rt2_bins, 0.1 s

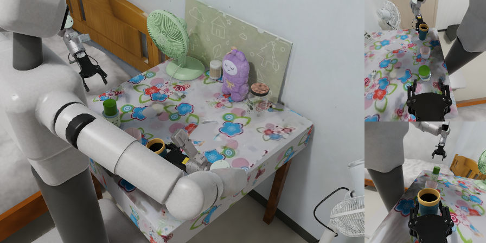R 269 -171 99, -18 95 -25, 96 22 15, 62. L 274 216 175, -4 -76 -65, -100 6 -1, 69. Camera -226 -830 1000, 49 55 -68, 74 -67 0

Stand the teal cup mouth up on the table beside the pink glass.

0 125 127 126 130 132 127 179 128 128 128 128 128 128 1
